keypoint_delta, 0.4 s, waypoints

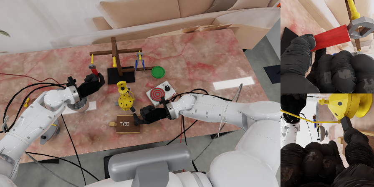R -13 819 259, -65 66 38, 71 33 63, 29, tips 10 -125 199, 7 -168 198, 8 -122 130, 21 -121 123, 31 -118 111. L -231 749 441, -3 49 87, 99 -10 9, 16, tips -1 126 186, -6 161 189, -1 122 125, 9 123 120, 18 125 100. Camera 914, 0 91 41, 100 0 0

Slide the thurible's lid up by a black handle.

R500500499497498500504501504t500500500i500500500l500500500 L498500528483503499515499502t499500500r500500500l500500500
